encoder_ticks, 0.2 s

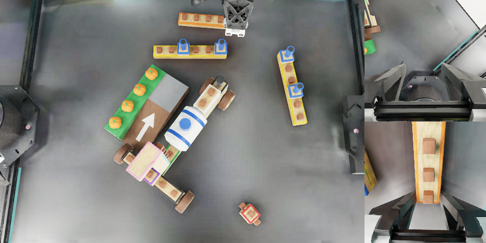R joints -41 32 0 0 58 -35, 303 -117 15, 0 -1 -100, 100 -10 0, 31. L joints -45 -31 24 0 85 0, -165 297 291, -15 -15 -98, -72 70 0, 49. Camera -167 -22 774, 25 5 -97, 3 -100 -4
1577,2410,2053,2048,2708,1647,31,1539,1693,2322,2048,3012,2046,49

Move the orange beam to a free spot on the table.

1572,2391,2062,2049,2716,1641,0,1539,1693,2322,2048,3012,2046,50
